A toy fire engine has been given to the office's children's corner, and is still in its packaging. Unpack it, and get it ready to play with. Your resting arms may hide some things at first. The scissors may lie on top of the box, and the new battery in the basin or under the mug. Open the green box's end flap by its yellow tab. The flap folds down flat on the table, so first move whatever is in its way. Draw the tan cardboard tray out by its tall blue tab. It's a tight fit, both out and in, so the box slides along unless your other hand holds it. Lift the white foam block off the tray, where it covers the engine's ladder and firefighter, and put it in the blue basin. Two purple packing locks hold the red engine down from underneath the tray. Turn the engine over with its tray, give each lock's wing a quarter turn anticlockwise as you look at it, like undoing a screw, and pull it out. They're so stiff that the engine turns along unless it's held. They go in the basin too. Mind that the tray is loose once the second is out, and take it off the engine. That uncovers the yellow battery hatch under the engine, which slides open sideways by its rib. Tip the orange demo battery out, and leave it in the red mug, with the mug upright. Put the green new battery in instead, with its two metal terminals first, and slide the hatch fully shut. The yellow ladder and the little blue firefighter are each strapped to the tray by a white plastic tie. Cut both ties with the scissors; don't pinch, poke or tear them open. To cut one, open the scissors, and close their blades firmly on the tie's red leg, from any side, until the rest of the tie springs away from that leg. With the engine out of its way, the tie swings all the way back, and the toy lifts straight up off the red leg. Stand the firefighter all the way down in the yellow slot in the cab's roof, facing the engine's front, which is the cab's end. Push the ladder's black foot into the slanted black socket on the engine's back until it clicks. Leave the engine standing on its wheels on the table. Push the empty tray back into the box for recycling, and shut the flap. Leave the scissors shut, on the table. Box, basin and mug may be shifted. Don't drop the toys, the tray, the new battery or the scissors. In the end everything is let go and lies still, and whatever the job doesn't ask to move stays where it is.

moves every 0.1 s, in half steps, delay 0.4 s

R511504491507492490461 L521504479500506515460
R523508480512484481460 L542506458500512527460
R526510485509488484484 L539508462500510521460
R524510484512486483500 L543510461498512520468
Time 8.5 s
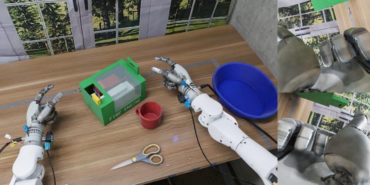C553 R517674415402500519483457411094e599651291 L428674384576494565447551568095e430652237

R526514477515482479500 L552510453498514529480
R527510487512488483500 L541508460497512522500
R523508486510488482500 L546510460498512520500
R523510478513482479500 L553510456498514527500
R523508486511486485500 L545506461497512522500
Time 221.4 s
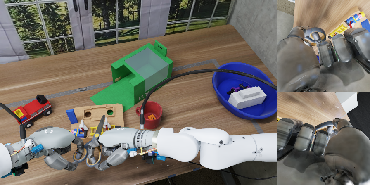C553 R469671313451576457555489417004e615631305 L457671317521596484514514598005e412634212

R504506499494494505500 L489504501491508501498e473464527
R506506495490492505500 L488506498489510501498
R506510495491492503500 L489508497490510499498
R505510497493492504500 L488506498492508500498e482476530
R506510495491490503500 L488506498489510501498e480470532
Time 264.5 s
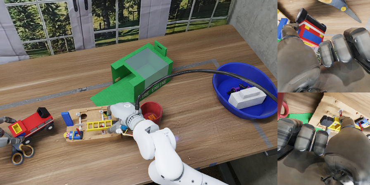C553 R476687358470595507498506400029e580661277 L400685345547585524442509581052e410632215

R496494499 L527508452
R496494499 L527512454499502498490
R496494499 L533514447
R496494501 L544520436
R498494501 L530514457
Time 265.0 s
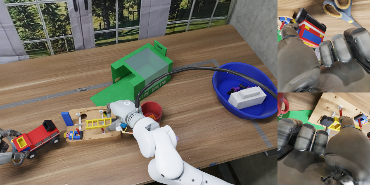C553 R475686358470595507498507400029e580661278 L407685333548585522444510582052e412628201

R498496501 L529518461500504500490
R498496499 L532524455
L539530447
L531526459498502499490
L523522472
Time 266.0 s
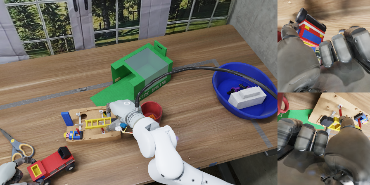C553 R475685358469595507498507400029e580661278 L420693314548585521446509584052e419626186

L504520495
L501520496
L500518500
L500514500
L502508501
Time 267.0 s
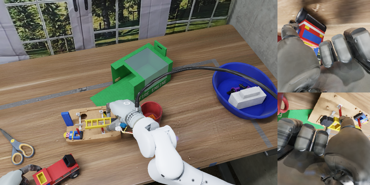C553 R475685358469595507498507400029e580661278 L423700311549585521447509584052e421628186

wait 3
R487494475498492508490
R471490450497484518490
R473490444499484518490
R477494445497484518490
R469492443494482519490
R471492450495486517490
R468492453493486517490
R461494450490482518490
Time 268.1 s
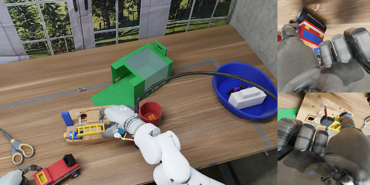C553 R468682347456590501509505401029e583661273 L423700311549585521447509584052e421628186

R463494457493484517490
R461498463491486516490
R452500458488484517490
R456500466489484515490
R452502471489484515490
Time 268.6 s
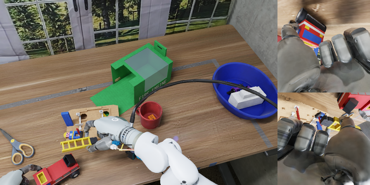C553 R459679335444582489522502402029e586662268 L423700311549585521447509584052e421628186

R447502475489486515490
R449504476490486514490
R471506485494492506490
R476506491494494505490
R472504489494492506490
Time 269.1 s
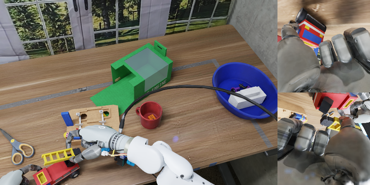C553 R447678325435571472536496407029e583662268 L423700311549585521447509584052e421628186

R470504489493492508490
R477506493496494507490
R481506494497496503490
R485506495497496503490
R485502495497496503490
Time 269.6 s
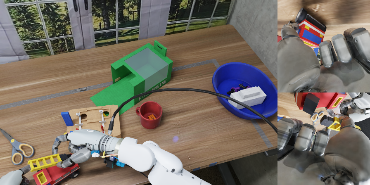C553 R438678321433564462544494410029e578662270 L423700311549585521447509584052e421628186

R487506496497496503490
R485502493
R489504495497498503490
R494502498
R499504502
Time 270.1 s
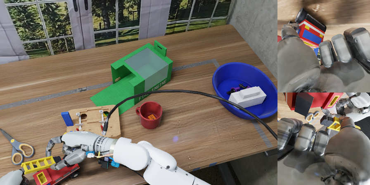C553 R434679319432560458548493412029e575662272 L423700311549585521447509584052e421628186

hold
hold
hold
R507508504504500495490
R513516506505500491490
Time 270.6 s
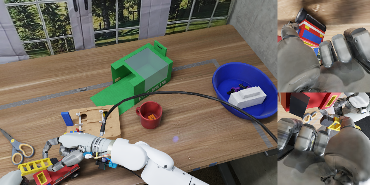C553 R432679318432558456549492413029e573662273 L423700311549585521447509584052e421628186

R510514503504500495490
R508512500504500495490
R510516501504500493490
R512516502502500492490
R510514501502500492490
R510512501504500493490
R508512500504500495490
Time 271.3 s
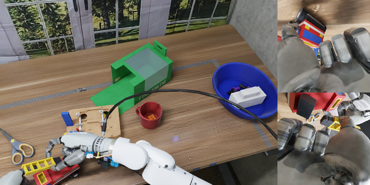C553 R434682320434563458548493413029e574662274 L423700311549585521447509584052e421628186

R508510500504498495490
R504508499
R502504501
hold
R501504498
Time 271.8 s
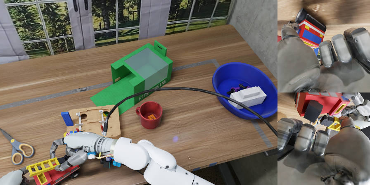C553 R436684321437567460548493413029e575662274 L423700311549585521447509584052e421628186

R501504498
R502504499
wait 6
R504504499
R508508500499502502490
R506506502
R505508504
R508510507
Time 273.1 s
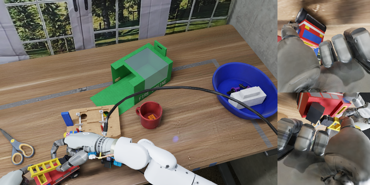C553 R437685321439568460548493413029e576662275 L423700311549585521447509584052e421628186

R506510506
R505508504
R505506504
R505506504
R503506503
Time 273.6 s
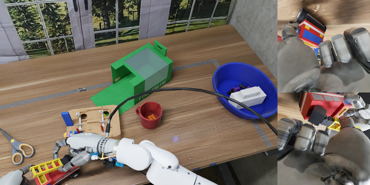C553 R438686321438567460548494413029e577662274 L423700311549585521447509585052e421628186

R503506505
R503506505
R503506503
R503506503
R503506505
R503506505
R503506503
R503506503
R503506505
R501510502
R499512502
R500512500
R500512500
R501510502497500503490
R503508503494500506490
R507504504488502511490
R508504507485502516490
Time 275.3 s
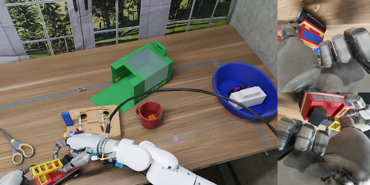C553 R438687321437567461548494413029e577662274 L423700311549585521447509585052e421628186

R508504507484502518490
R510506509486502519490
R512510510490502514490
R513514512491502510490
R515518513495502503490
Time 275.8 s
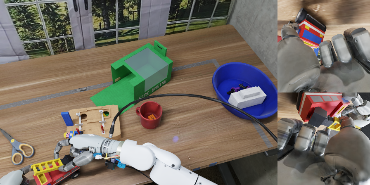C553 R438686321431557455549491413029e577662273 L423700311549585521447509585052e421628186

R516524515
R516524515
R520528517 L496500501
R516526515 L496500501
R508512507
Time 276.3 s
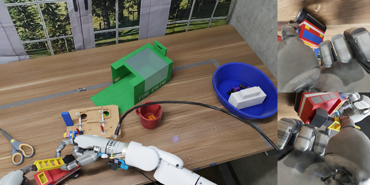C553 R440686322425546452550491414029e577662273 L424700311549585521448509585052e421628186

R508512507
R506510506
R505510506
R501504502
R498500499
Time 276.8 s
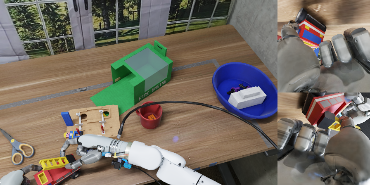C553 R442689324425546452550490414029e578662274 L424700311549585521448509585052e421628186

hold
hold
hold
hold
R500502500500500500517
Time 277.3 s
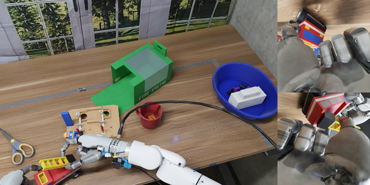C553 R442689324426547452549490414029e578662274 L424700311549585521448509585052e421628186

R500502500500500500517
R500502500498500499511
hold
L504500499
L504500499
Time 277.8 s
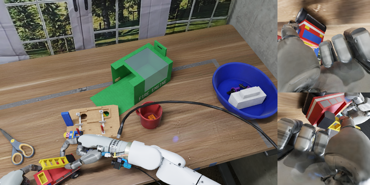C553 R442689324426547452549490413034e578662274 L423700311549585521447509585052e421628186

L504500499
L504500499
R500498500 L504500499
R507470504 L504500499
R514440508
R512448510
R520458525506500500500
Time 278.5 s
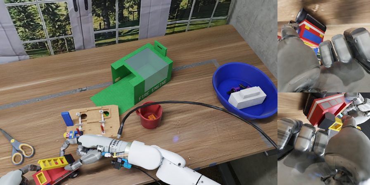C553 R442690324426547452549489414040e579662274 L423700311548585521447509584052e421628186

R531462535509498492500
R525464535508500494500
R525468543511500493500
R535484550512498487500
R544482570517500486500
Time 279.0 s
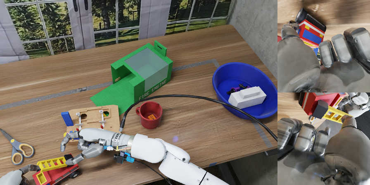C553 R446680327428550452550489414040e582661275 L423700311548585521447509584052e421628186

R532482554513500491500
R533484550514498490500
R538486555515498486500
R544482570517500484500
R530482551512500489500
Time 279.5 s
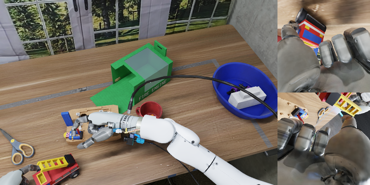C553 R453676337433559456550492414040e586659281 L423700311548585521447509584052e421628186

R530484551512498489500 L502498494500492500490
R536484555515498486500 L502496488500482500490
R544482570517498484500 L499494483500476500490
R530484551514498490500 L498494487500482500490
R532486552514500490500 L497494489500482500490
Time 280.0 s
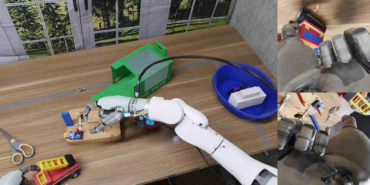C553 R462674349441570461551495414040e589655289 L423700311548585521447509584052e422628185

R538488555515498486500 L495494490502476501490
R544484568515498484500e519464548 L498494487502474501490
R532484552512500489500 L501494490502482501490
R531486549512498489500 L505494491500484500490
R537490551515496486500 L501496490500478500490
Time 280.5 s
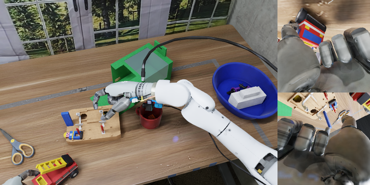C553 R471672361450581468552498415040e592650298 L424700308544585529433510574052e429628177

R544486568517498484500 L503496489502476501490
R531486549512498489500 L505496491502482499490
R532488547512498489500 L505496491501482498490
R536488553513498485500 L499496489500478500490
R543486565515498484500 L503496489502476501490
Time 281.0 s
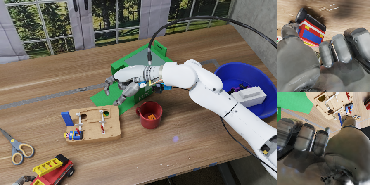C553 R481669376462590478553502416040e595642307 L424700305537585538419509558052e439629170

R531486549512498489500 L504498493502482501490
R532488547512500489500 L506498494501482498490
R538490553513498485500 L502496492500478500490
R543486563515498484500 L505496491502476501490
R533488550512498489500 L506496495502484499490
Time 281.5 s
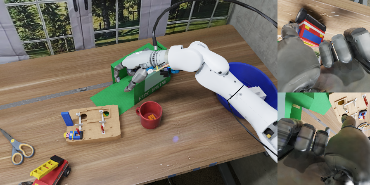C553 R489667387471595486555504417040e596636313 L424700302530585543411509545052e448630167

R532488545512498489500 L506498495501484498490
R538490553513498485500 L500496494500478500490
R545486564515498484500 L504496495502474501490
R532488547512498487500 L504494499502482501490
R532488547512498487500 L506496500502484499490
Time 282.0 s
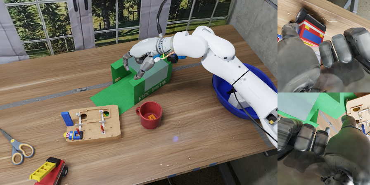C553 R497665399482598495557507418040e596629319 L425700300523585548405509530052e457632166

R536488553513498485500 L501496498502478501490
R545484564515498486500 L503496497502476501490
R534486548512498489500 L504496501502482499490
R534488548510500488500 L504498501502482499490
R538488553513498485500 L500498500502478501490
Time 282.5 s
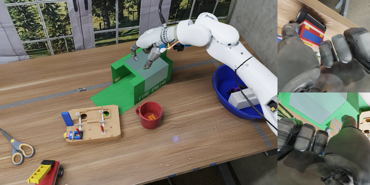C553 R507663413495600507559508420040e595622325 L425700298512585551401509510052e468636168

R540484560515498486500 L504500499502478501490
R528486544512498489500 L504502501500484500490
R524488537509498490500 L501502502500492500490
R521490534507498492500
R520490531507498492500
